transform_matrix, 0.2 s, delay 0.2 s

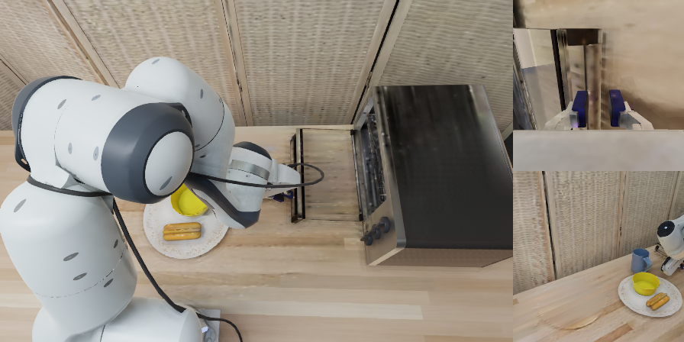R 357 -259 35, 0 -64 -77, 0 77 -64, 22. Camera -1 -250 919, 44 7 -89, 3 -100 -6
matrix: -1.000 -0.001 -0.001 0.357 0.000 0.767 -0.642 -0.259 0.002 -0.642 -0.767 0.035; gripper: 0.022

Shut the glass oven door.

matrix: -1.000 -0.002 -0.001 0.357 0.000 0.766 -0.642 -0.271 0.002 -0.642 -0.766 0.030; gripper: 0.021
